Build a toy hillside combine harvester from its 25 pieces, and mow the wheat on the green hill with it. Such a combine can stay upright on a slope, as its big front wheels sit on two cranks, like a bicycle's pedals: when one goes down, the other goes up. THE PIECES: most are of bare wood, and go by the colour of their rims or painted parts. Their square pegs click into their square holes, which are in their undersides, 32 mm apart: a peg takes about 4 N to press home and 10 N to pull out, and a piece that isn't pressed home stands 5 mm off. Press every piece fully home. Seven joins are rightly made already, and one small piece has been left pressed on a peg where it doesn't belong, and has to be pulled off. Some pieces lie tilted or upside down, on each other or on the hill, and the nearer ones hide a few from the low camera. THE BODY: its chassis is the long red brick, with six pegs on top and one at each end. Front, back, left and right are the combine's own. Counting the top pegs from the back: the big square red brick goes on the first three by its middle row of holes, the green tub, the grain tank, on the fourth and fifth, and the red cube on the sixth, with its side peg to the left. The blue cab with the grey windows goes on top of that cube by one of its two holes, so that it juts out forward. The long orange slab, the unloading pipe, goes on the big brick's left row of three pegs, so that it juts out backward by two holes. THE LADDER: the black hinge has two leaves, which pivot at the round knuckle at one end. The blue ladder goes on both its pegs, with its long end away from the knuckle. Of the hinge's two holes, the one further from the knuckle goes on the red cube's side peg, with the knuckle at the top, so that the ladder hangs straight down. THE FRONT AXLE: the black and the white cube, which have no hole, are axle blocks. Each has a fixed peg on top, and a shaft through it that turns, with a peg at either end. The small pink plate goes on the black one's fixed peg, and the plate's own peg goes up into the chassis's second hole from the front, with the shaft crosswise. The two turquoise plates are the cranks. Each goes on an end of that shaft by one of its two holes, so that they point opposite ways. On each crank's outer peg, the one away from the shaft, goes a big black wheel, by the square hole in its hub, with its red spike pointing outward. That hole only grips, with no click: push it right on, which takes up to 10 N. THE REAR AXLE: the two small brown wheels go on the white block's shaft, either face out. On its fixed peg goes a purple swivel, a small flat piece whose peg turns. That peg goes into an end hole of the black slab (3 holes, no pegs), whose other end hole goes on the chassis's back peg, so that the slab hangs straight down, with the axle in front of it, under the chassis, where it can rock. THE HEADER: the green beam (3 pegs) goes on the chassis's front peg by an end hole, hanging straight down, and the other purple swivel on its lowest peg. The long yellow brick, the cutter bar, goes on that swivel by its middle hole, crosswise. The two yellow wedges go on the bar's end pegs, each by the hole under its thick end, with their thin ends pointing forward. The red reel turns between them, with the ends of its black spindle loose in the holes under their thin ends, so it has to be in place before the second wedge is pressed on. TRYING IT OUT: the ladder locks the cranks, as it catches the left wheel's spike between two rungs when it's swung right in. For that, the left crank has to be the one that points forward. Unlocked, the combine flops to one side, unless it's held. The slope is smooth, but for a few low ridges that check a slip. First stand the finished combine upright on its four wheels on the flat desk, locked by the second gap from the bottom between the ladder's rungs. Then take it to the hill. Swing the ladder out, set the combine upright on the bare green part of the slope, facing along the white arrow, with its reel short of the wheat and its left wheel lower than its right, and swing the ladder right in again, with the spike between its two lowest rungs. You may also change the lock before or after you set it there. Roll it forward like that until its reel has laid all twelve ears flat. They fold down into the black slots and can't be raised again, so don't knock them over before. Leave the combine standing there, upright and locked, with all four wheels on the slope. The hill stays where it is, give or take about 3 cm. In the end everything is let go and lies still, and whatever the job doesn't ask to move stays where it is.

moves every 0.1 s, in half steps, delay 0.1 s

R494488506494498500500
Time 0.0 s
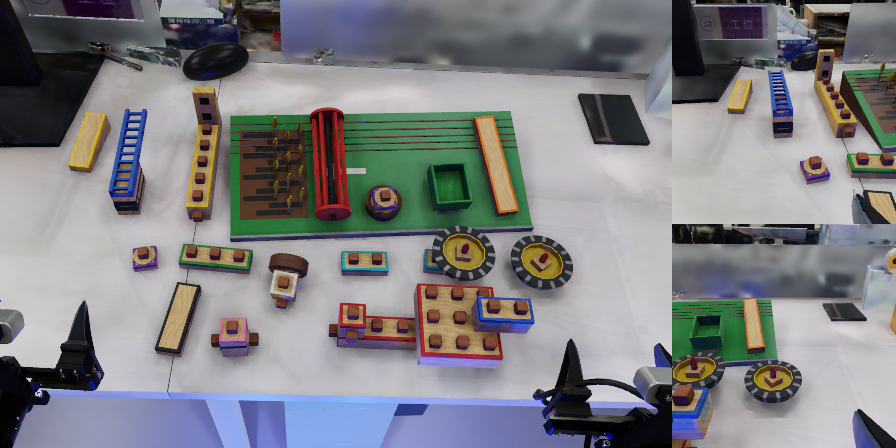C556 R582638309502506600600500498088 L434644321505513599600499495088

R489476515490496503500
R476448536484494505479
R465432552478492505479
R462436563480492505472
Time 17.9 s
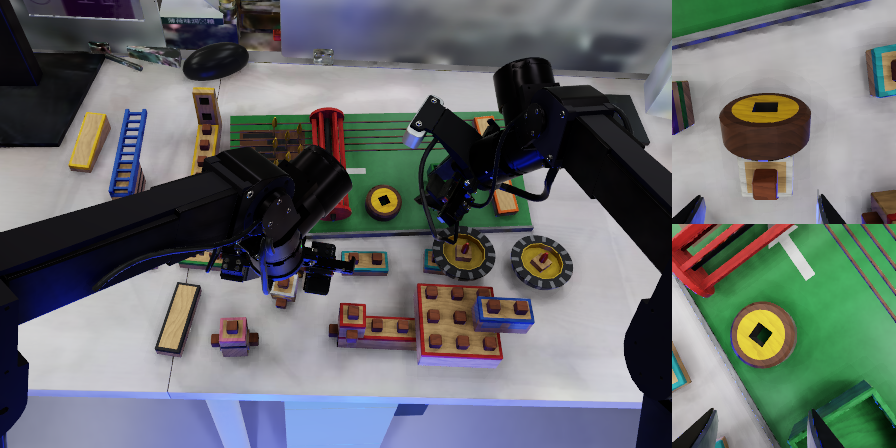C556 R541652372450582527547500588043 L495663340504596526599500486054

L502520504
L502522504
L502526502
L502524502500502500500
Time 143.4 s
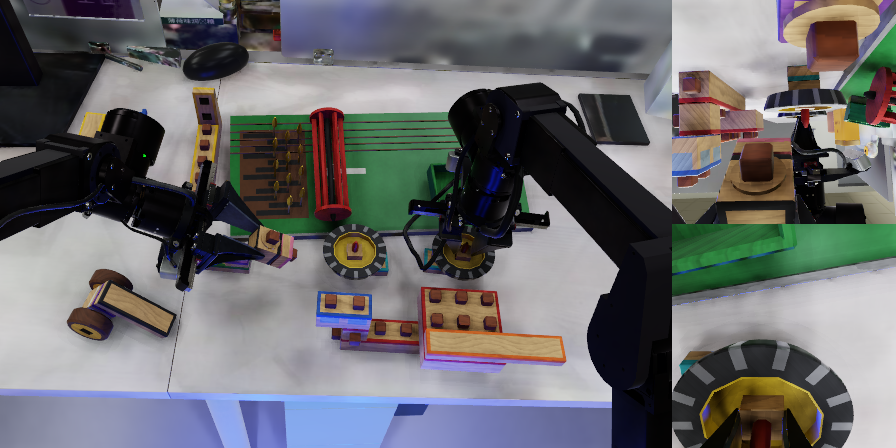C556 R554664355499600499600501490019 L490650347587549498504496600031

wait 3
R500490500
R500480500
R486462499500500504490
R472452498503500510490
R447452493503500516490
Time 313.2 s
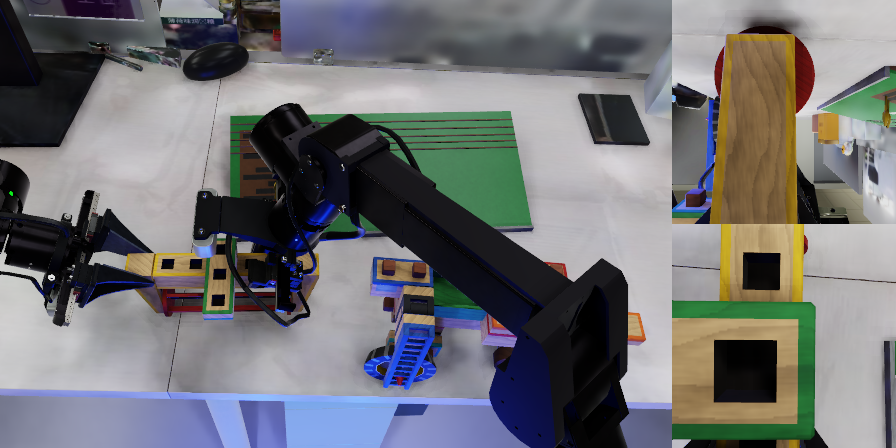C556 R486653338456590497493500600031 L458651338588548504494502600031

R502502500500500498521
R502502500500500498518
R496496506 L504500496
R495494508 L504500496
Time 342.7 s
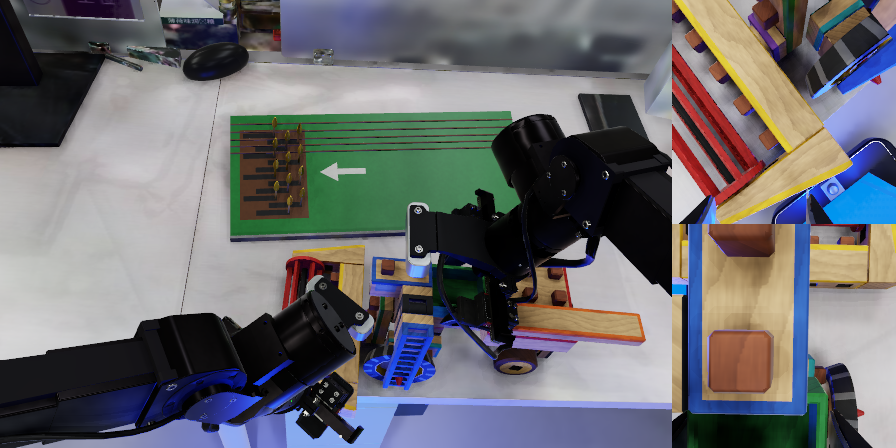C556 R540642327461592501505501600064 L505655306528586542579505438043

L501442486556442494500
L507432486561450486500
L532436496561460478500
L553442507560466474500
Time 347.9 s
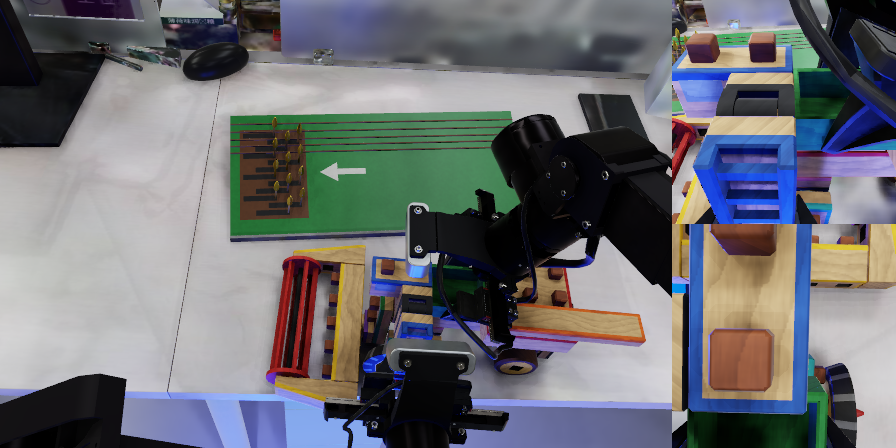C556 R541643327461592501505501600052 L531646312506529595600501494031

L499498484464502502490
L497500488472502502490
L498502492484500501490
L500504494492500501490
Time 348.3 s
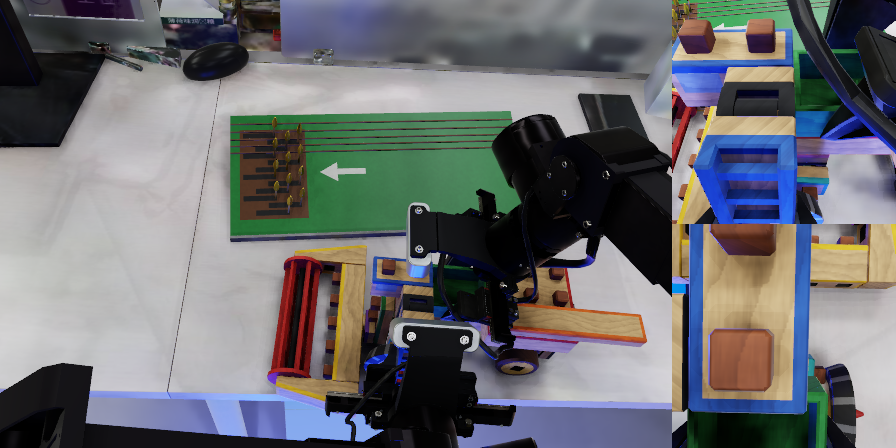C556 R541643327462592501506501600052 L531645310506547588600501493031

L500504498
L500504498
L500504498
L500504498
L500504498
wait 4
L500504500498500500514
L500504500498500500511
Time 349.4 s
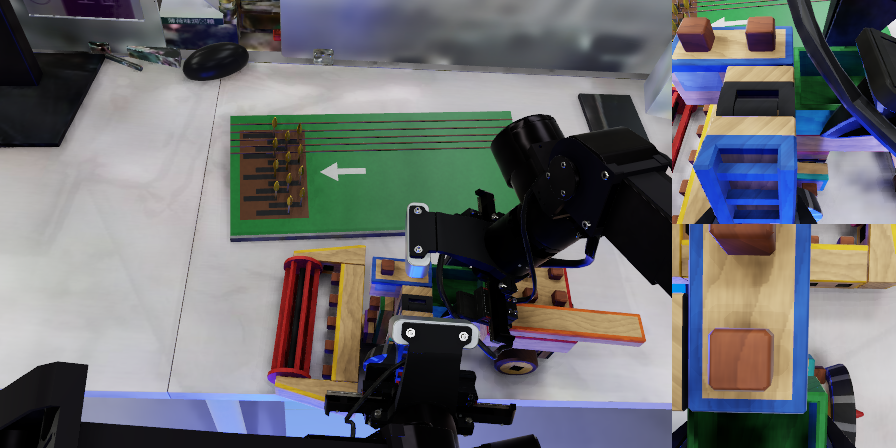C556 R541643327461592501505501600052 L531645310505549587600501494031

R498500502496500502490 L500500502498502500509
R498500504494500502490 L499472518508498498500
R499502510488502503490 L500466524502498496500
R501502514484502501490 L500464530498500496500
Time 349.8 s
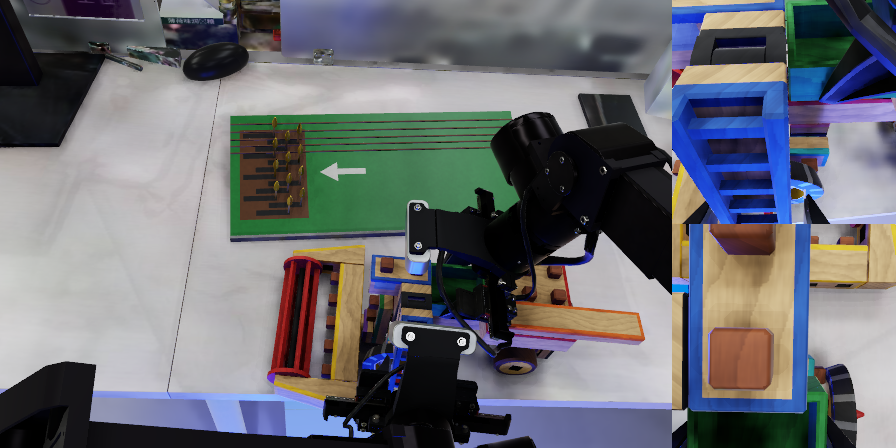C556 R540643327461592499506503600052 L531649309506556583600503491041

R503502518482502501490 L500460532494500496500
R505504518482504501490 L502462532494502496500
R507504518482504499490 L500464532494502498500
R507504516484502499490 L500464530494502498500
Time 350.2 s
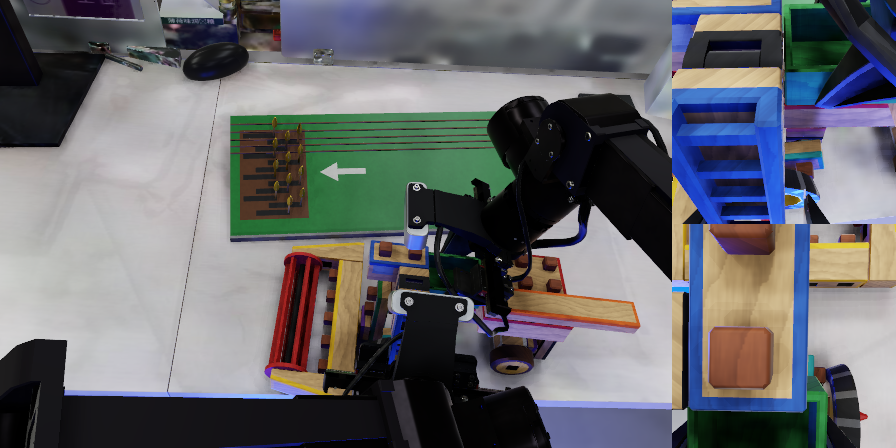C556 R540643331459591490508514599052 L531648313507564576599502489041

R507504510488502499490 L502466526
R506504508490502499490 L500468524500500498500
R507504510488502499490 L502470524500500498500
R507506512488502499490 L502470526500500498500
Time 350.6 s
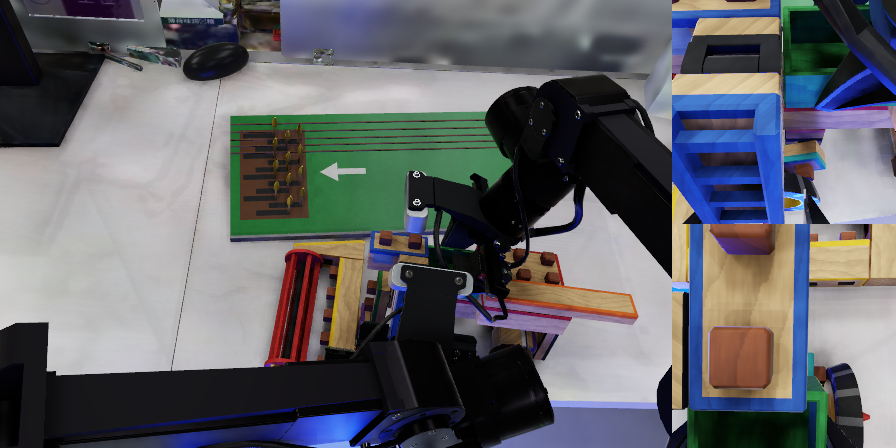C556 R540643334458589484509522597052 L531646315508570571599501488041

R506506508490502499490 L500472526502500498500
R506506506492500497490 L500476524502500498500
R506504504494500496490 L501478518
R506504502 L503478516508498498500
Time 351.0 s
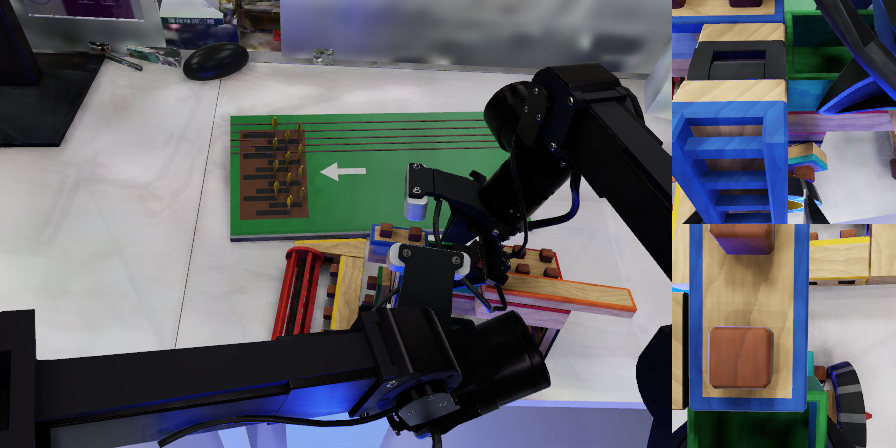C556 R540643335457588479510528595052 L530645317509574566599500487041

R508504499 L501478514510498499500
R506504500 L501478514512498499500
R506504500 L501478514512498497500
R506504500 L501478514512498497500
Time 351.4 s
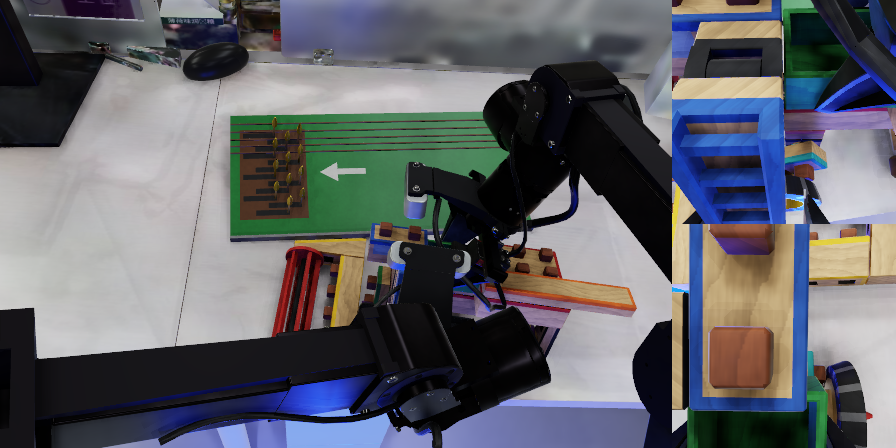C556 R540644336457588478510529595052 L531645317509575566599500486041

R506504500 L501480512510498497500
R506502500 L501484508508498498500
R506504500 L500488506
R506502500 L500492504
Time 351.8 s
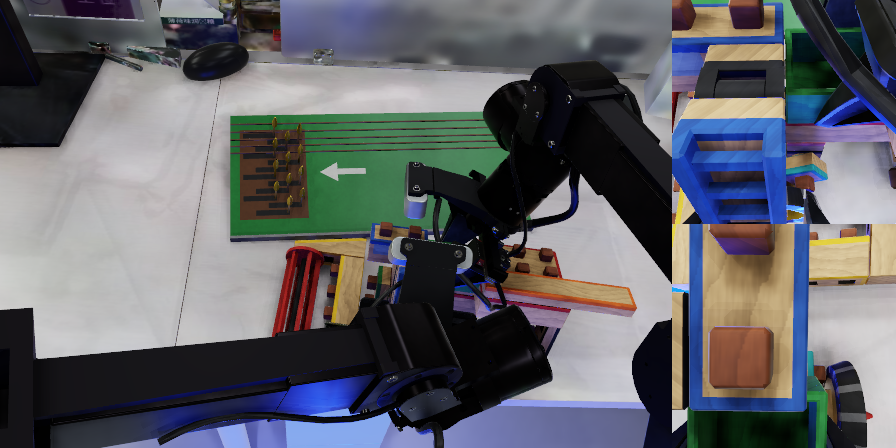C556 R540644336457588478510529595052 L531643319509572569599500487041

R506502500
R504502500
hold
hold
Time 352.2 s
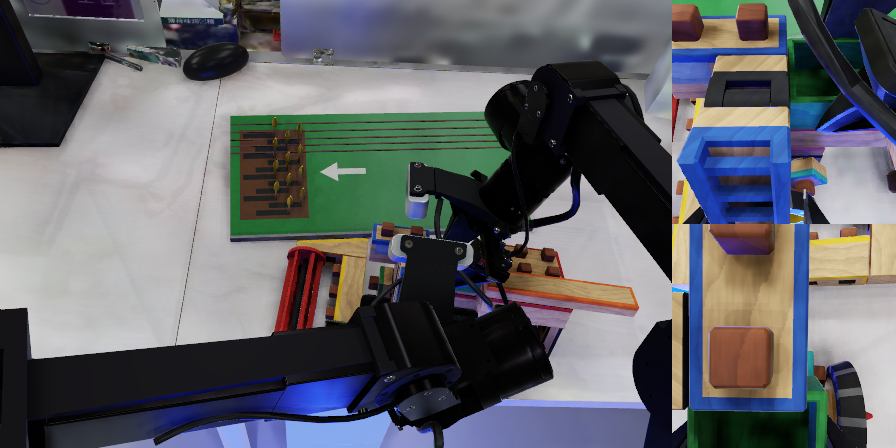C556 R541644336458588478511529595052 L531642319509571569599500487041

hold
hold
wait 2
L500500500500500500460
L500500500500500500460
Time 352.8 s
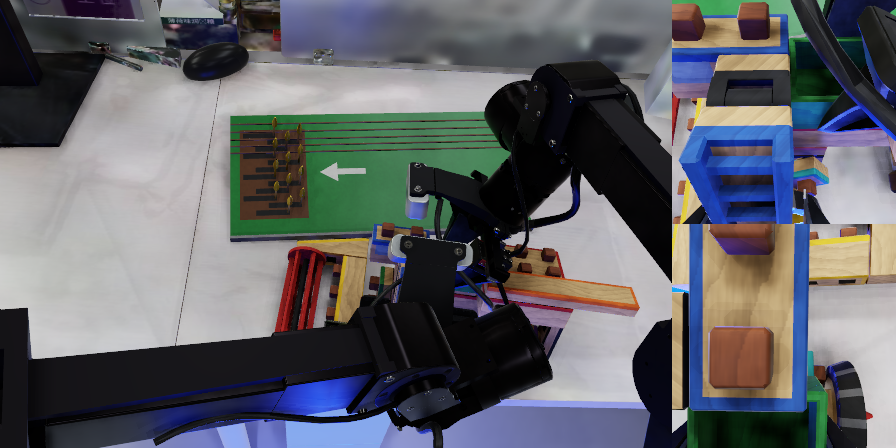C556 R541644335458588478511529595052 L531643319509571569599500487036

L502500500498500500470
L500500500498500500470
L500500500500500500470
L500502500506500500490
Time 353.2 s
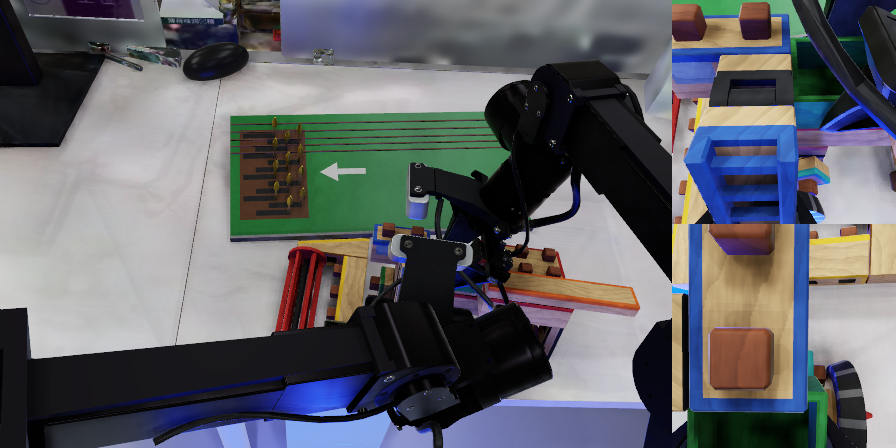C556 R541644335458588478511529595052 L531642319509572569599500487031

L500502502510498499490
L502506506520498499490
L503508510528498496490
L503508512534500496490
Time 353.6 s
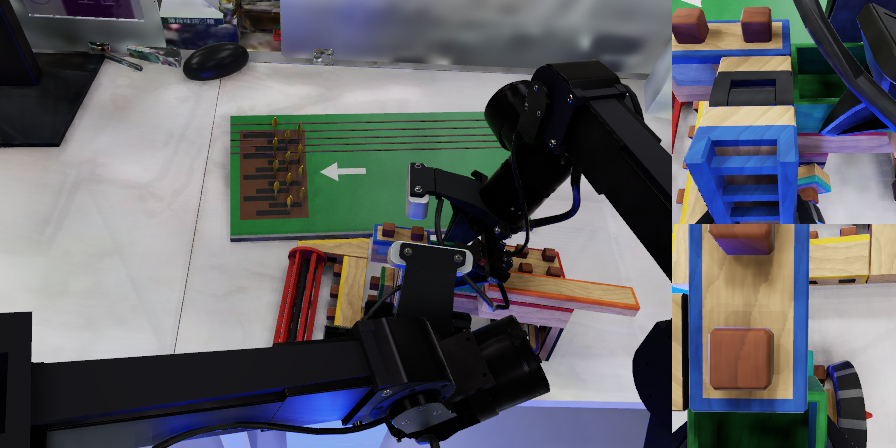C556 R541644335458588478511529595052 L531643320510565575599500487031

L503508512534500496490
L503504510526500496490
L502504508520500499490
L500502504510500499490
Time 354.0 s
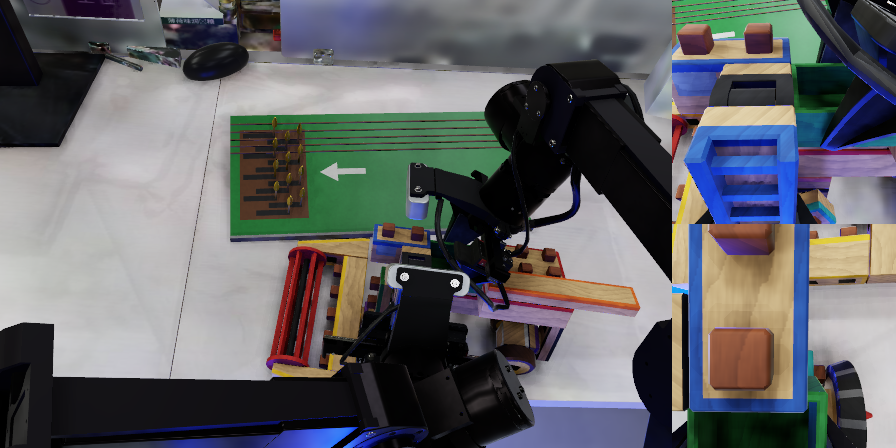C556 R541644335458588478511529595052 L531645322511550586599500487031

hold
hold
hold
R500500500500500502524 L500500502502500502514
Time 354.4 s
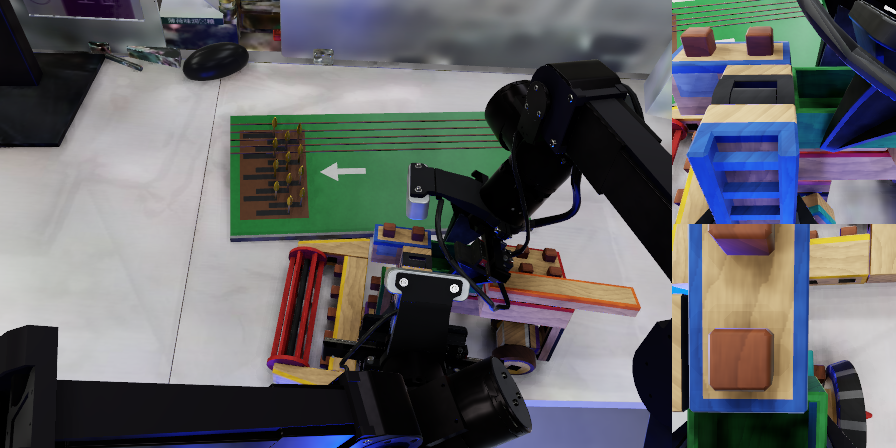C556 R541644335459588478511529595052 L531645322512547587599499487031

R500500500500500502524 L500500502500500502514
R498500500500500502520 L500502500500500500512
R494496498
R496496498
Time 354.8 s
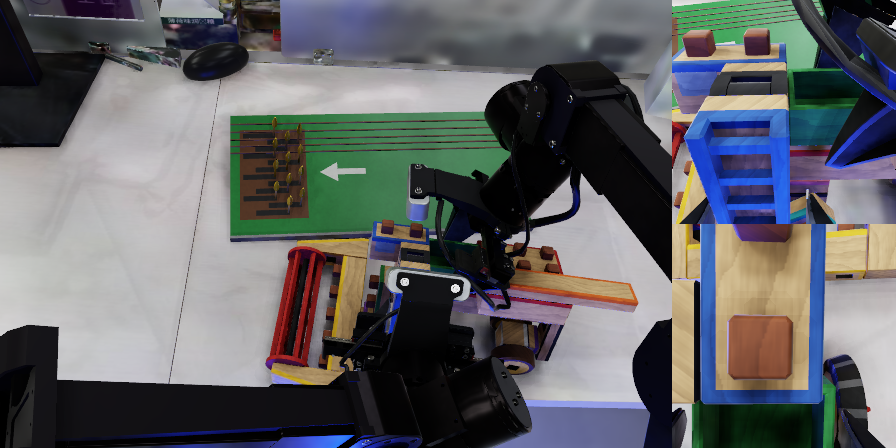C556 R542644336459589479510528596074 L531644322512547588599500487043

R496498498
R496498498
R496498498 L499496490
L499492480
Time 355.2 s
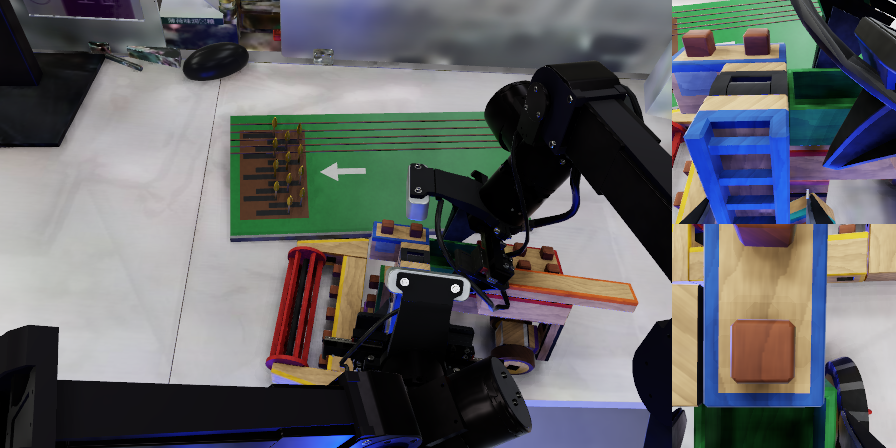C556 R541644336459588478510528595074 L531645322511547588599500487044

L492478462
L487462451500500500500
R502496500 L464452470496498502500
R502494500 L444452496490498507500
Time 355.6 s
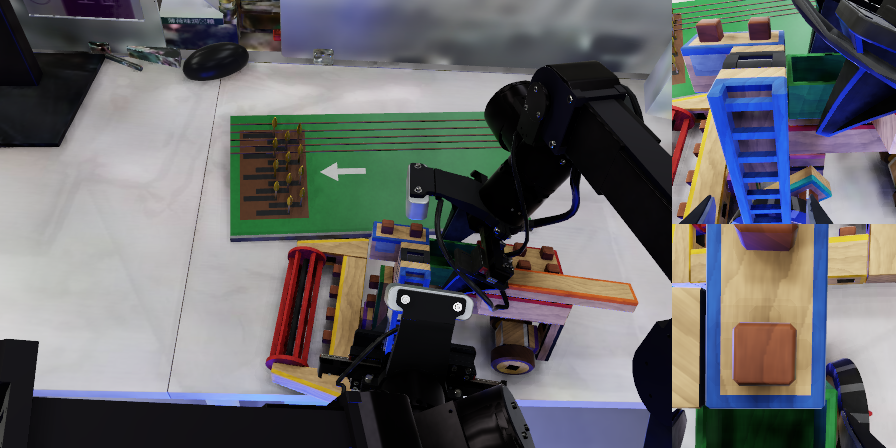C556 R541644336458588478510528595074 L530641316512548587599502486044

R510476505506500502500 L415456525485498509500
R519460511512500503500 L400460538479500511500
R525438514520504503500 L390466537477502515500
R523422515524508500500 L388472529475506516500
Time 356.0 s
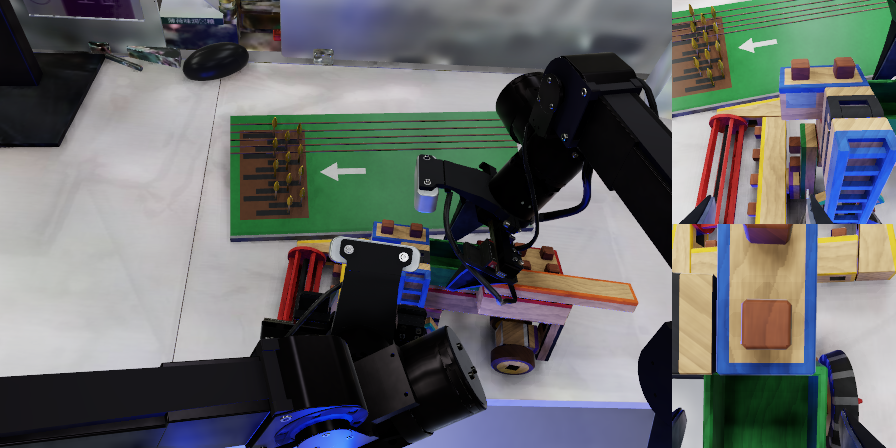C556 R543640337457589482511525596074 L514632321507556582599504489044

R513406511526526492513 L385478515475510514500
R506400508523542485513 L382478505477510511500
R502406504523560483508 L383482491477512509500
R498418502521570485500 L383486481476512507500
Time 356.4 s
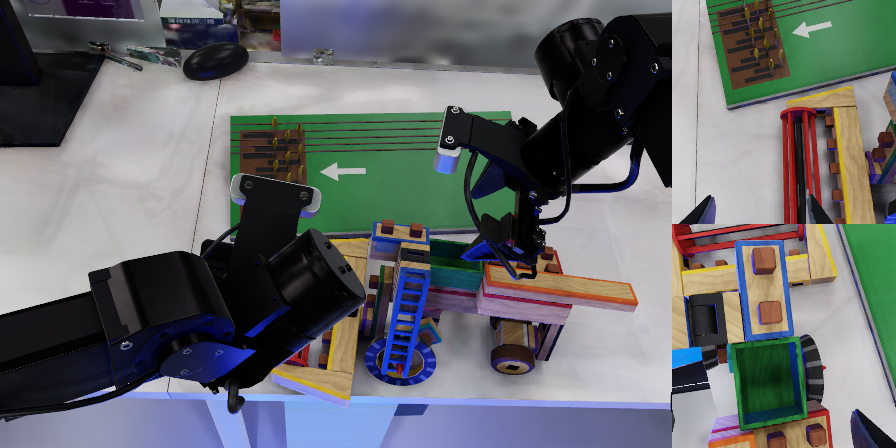C556 R545623338460591503528509596086 L491626324505568573599508485044

R500448504519578489500 L386496473476516506500
R500474506518582493500 L390502469478518503500
R503490510518582499500 L399516486482524497500
R503494512520582505500 L404524506486530493500
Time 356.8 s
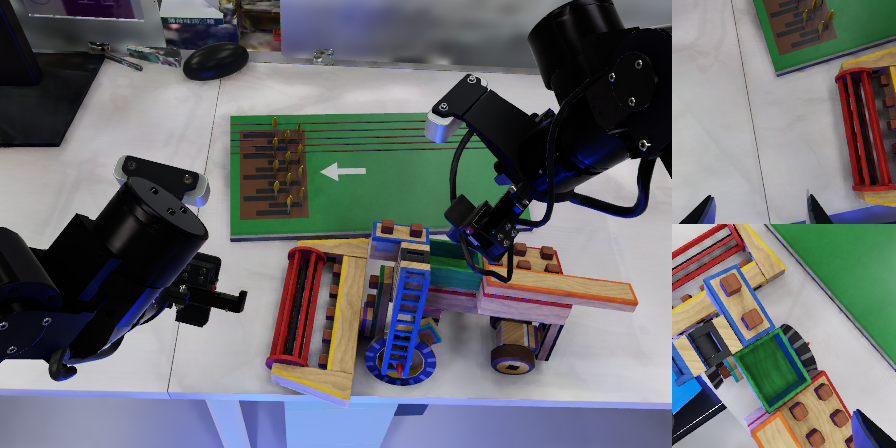C556 R543614336474593527566497575087 L468624321509577563597506479044

R503494512525582512500 L413520525499538490500
R503490510527580516500 L424508537515544487500
R504486508530578524500 L448496531521540489500
R506486506532576528500 L471488522524534493500
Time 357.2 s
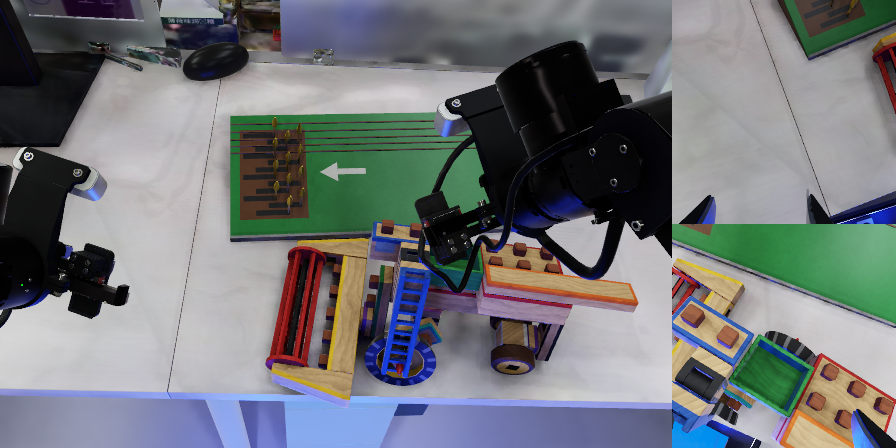C556 R543616334485587546593496536087 L448629325523577560594500465044

R506484504534574534500 L495488510516524495500
R508482503536572538500 L506492506508514498500
R510482501537568542500 L510494501504508496500
R512480499537566546500 L508494501502504496500
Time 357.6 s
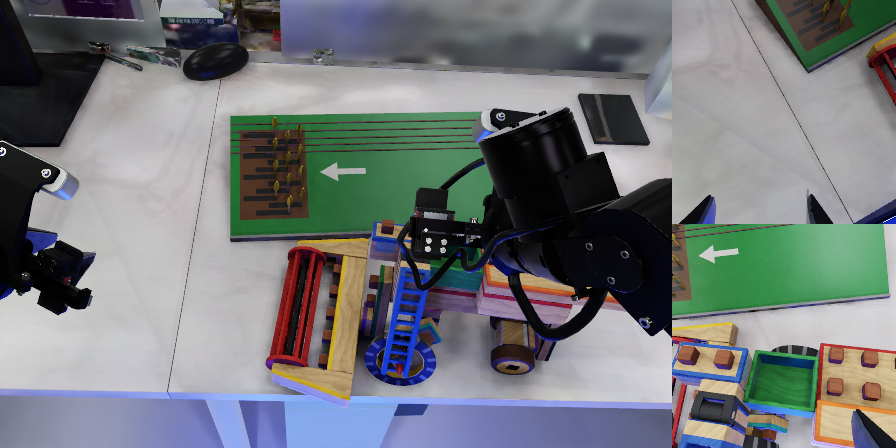C556 R543616331493576564599513496087 L445628327531572562589501455044

R512480497537564550500 L508494501502504496500
R514482495537562552500 L508494501502504498500
R517484491537558554500 L506496502
R519484489540556558500 L504496502
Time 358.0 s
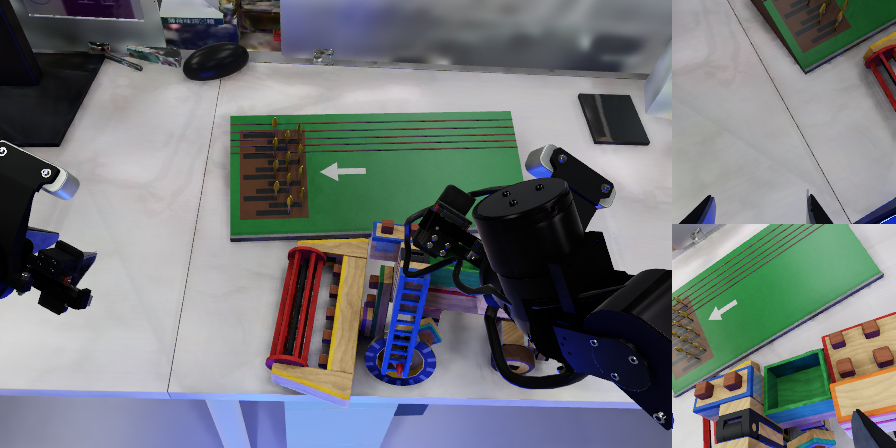C556 R545617327499562578585542467087 L445628327532572562589500454044

R517502489540552560500 L504496502
R517520491540550562500
R519546489538546566500
R521560487538544568500
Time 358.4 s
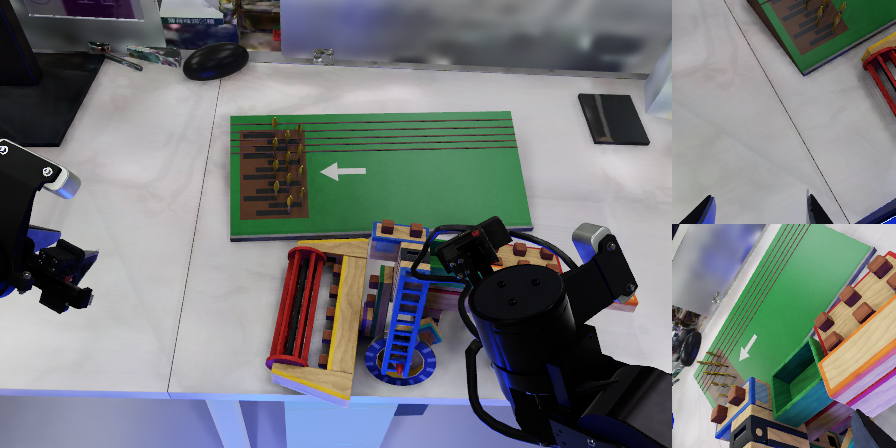C556 R547623323504547588553574458087 L445627328532571562589500454044

R529562478538540568500
R534558474538538568500
R533534480531532554500
R525516486525524541500
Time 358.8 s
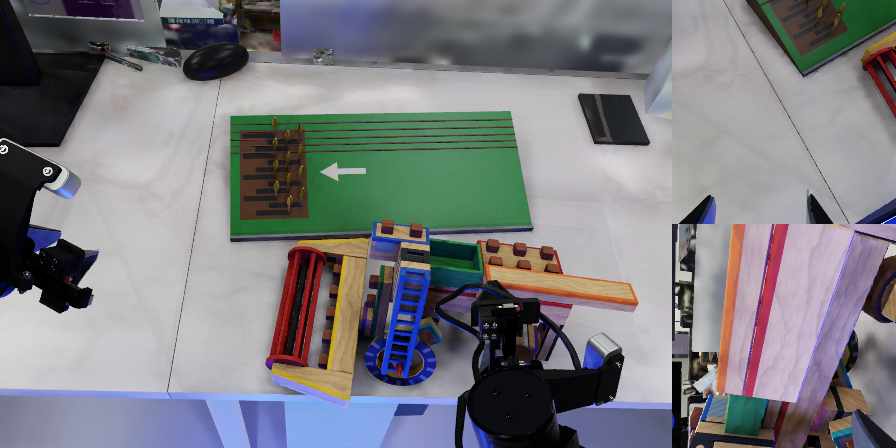C556 R552640317508534594514593466087 L446627328532571562589500454044

R516494495518516525500
R510488501511510511500
R508484503508508505500
R508488503506506504500
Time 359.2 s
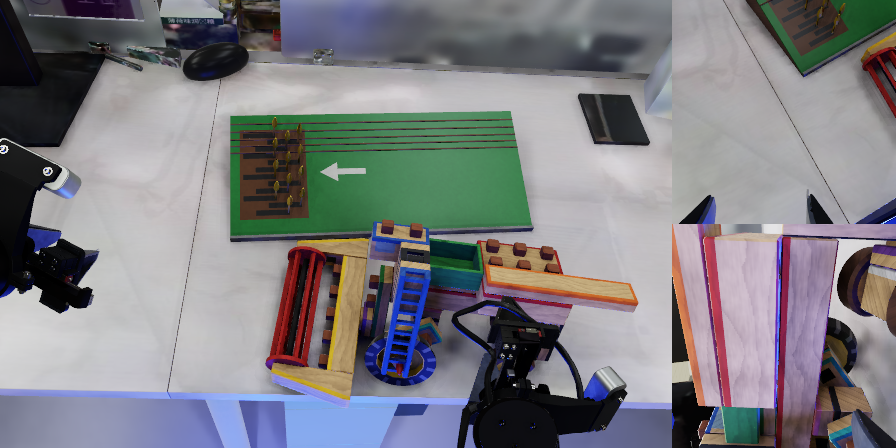C556 R554642316509529595500596471087 L446627328532571562589500454044

R508490501506506502500
R506490502504506502500
R506492502504506502500
R502494502
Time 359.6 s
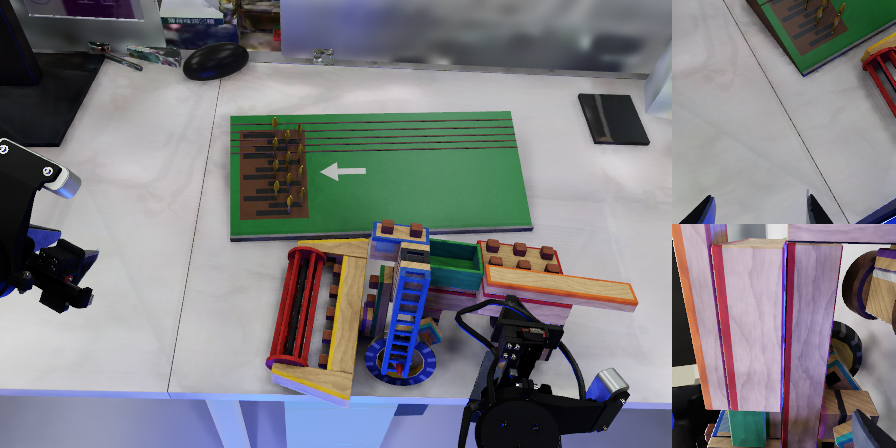C556 R554641316511527596499596473087 L446627328532571562589500454044

R500496502
hold
hold
R498500506498500500500
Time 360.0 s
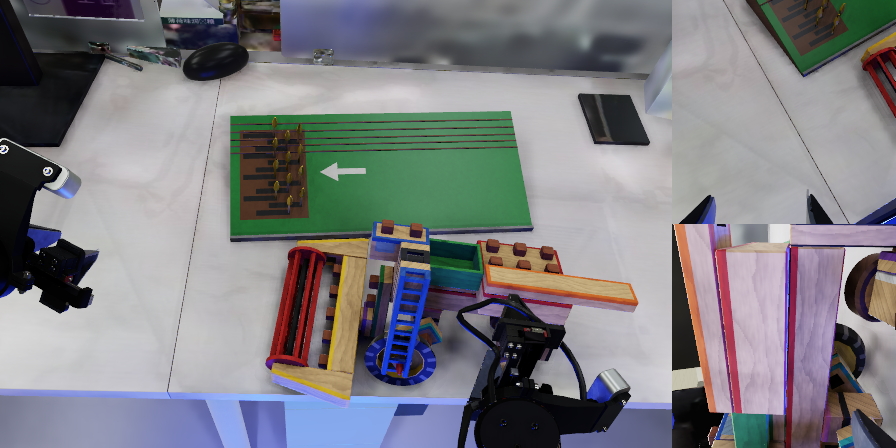C556 R555641316512526596498596474087 L446627328532571562589500454044

R499504512496502498500
R498510524
R498514528494500498500
R497508522
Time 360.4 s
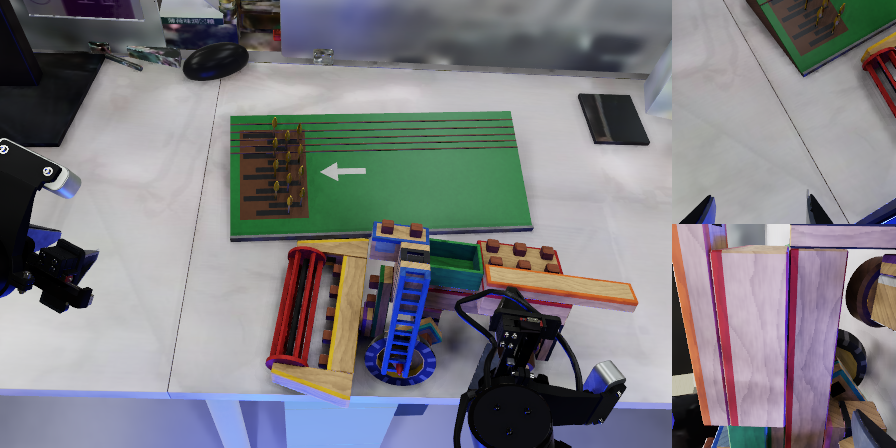C556 R555642319514528595498596472087 L446627328532571562589500454044

R497504518
R499506518
R497506518
R497504516
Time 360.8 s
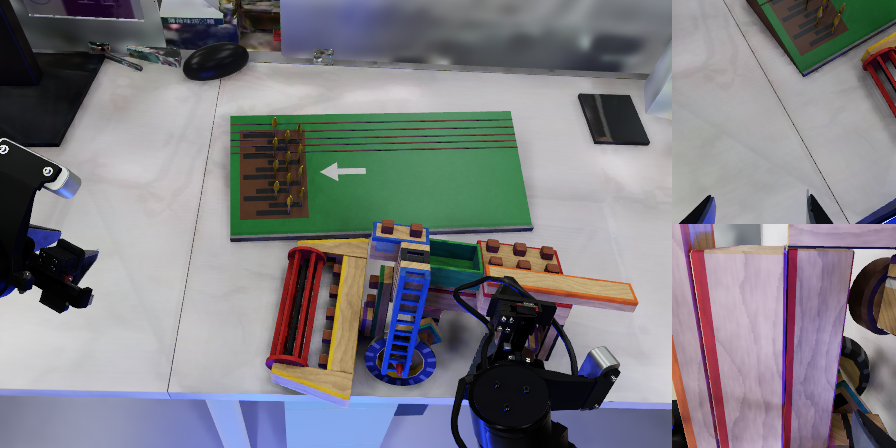C556 R555643322515529595498596471087 L446627328532571562589500454044

R497502512
R499502512
R499504514
R499504512
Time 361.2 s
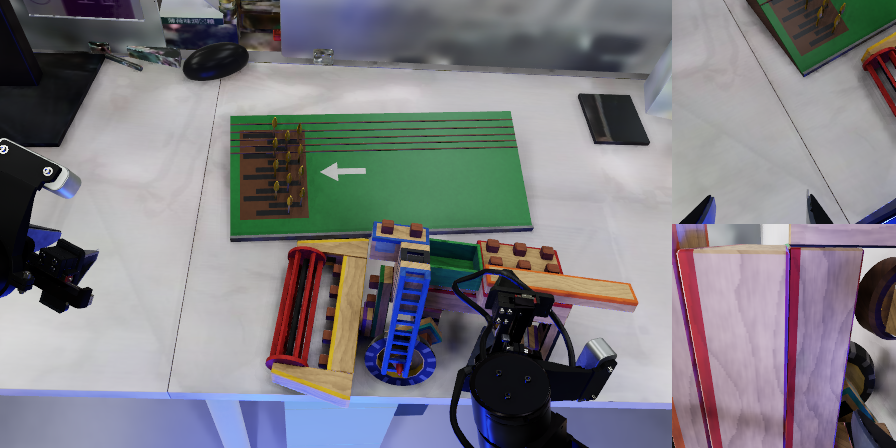C556 R555644325515529595498596471087 L446627328532571562589500454044

R496502506
R496500502
hold
hold
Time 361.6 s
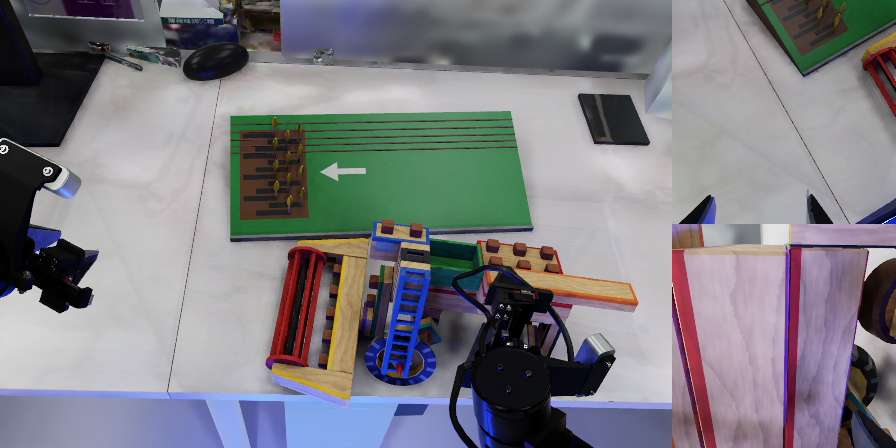C556 R555644326514529595498596471087 L446627328532571562589500454044

hold
hold
hold
hold
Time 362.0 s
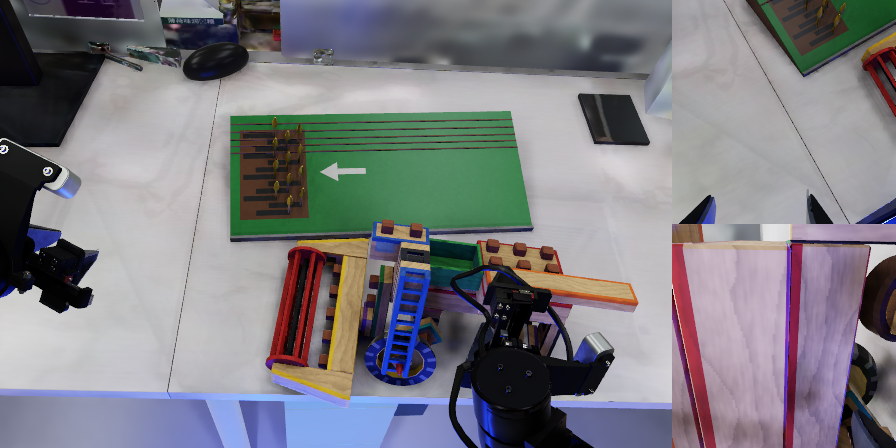C556 R555644326514529595499596471087 L446627328532571562589500454044

R500502502
R500506502
R502506502
R502508502
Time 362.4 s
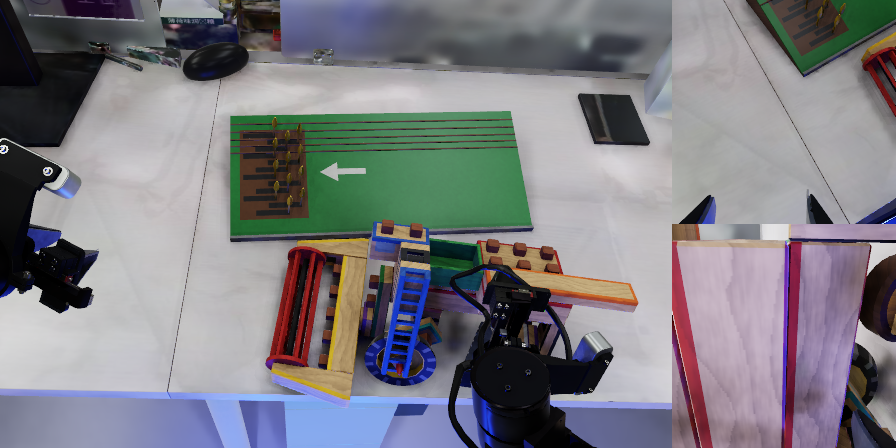C556 R555644326513529595498596471087 L446627328532571562589500454044

R502508504
R502508506
R503506510
R503506514
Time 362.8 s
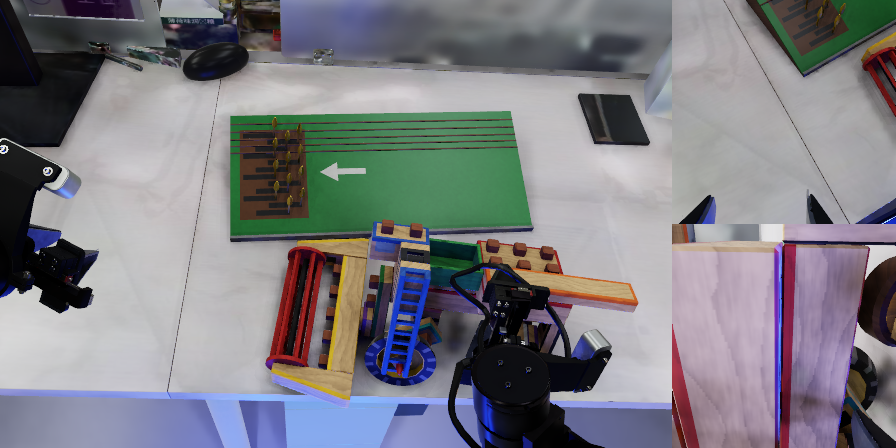C556 R555645328514529595499596471087 L446627328532571562589500454044

R501506514
R501502512
R501502512
R501502514
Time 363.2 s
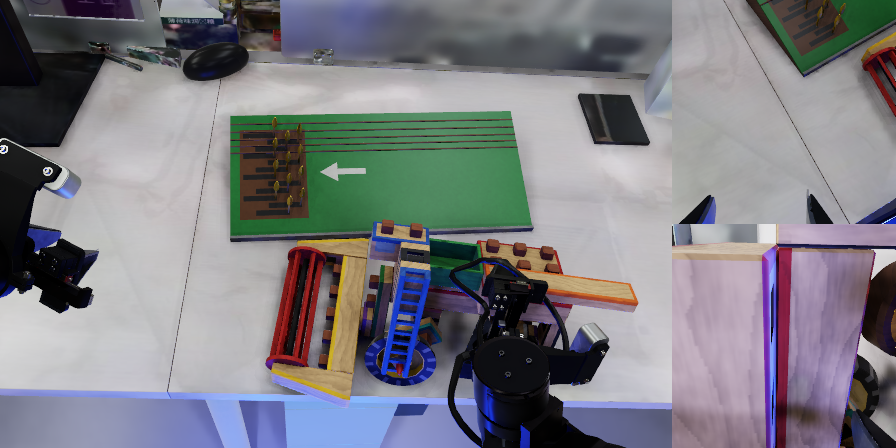C556 R556646330514529595499596470087 L446627328532571562589500454044

R501502508
hold
R500500500502502500460
R500500500502502500460
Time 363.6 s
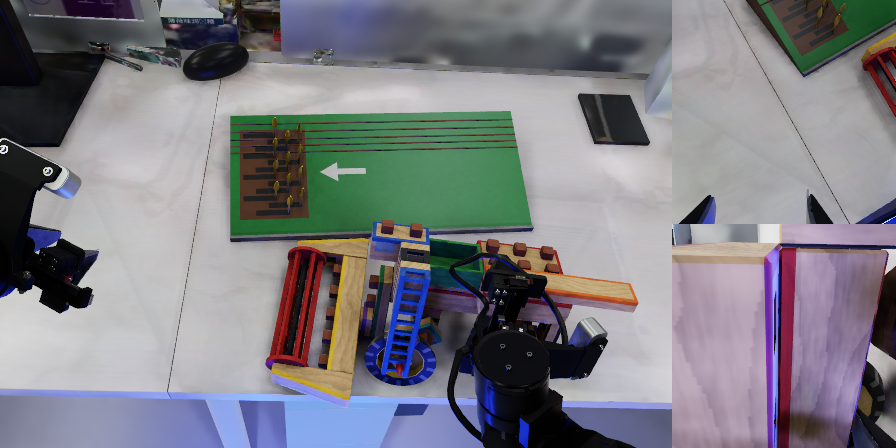C556 R556647331513529595499596471083 L446627328532571562589500454044

R502502500500502500460
R502502498500500500460
R500502498500500500460
hold
